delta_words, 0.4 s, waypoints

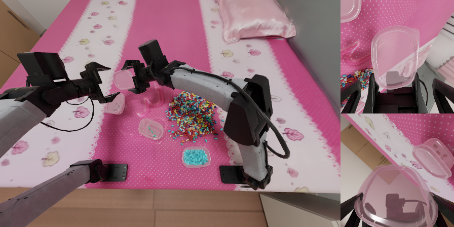R -192 376 332, -88 43 17, 20 68 -70, 85. L -246 356 302, 44 57 70, -21 -69 69, 97. Camera 552, 0 92 40, 100 0 0

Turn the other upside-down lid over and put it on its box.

R away 1 tipaway 1 close 4 L left 19 down 24 away 18 tipaway 0 open 1
